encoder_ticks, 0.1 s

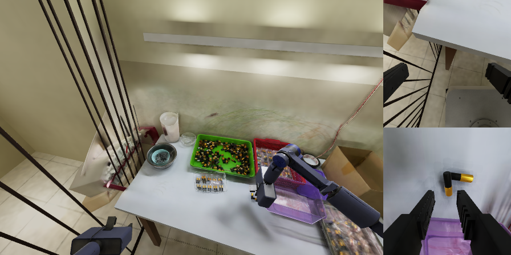R joints -37 59 45 -86 46 95 -42, 515 -324 27, -1 1 -100, 97 -23 -1, 22. L joints 91 107 -62 -116 34 70 -19, 377 275 74, 60 -1 -80, 1 -100 2, 82. Base. Camera 173 -1 766, 75 -1 -66, 0 -100 1
1627,2721,2561,1064,2568,3123,1572,22,3082,3261,1348,732,2432,2847,1836,82,0,0,2048

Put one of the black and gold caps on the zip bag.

1627,2721,2561,1069,2567,3121,1570,21,3082,3261,1348,732,2432,2847,1836,82,0,0,2048
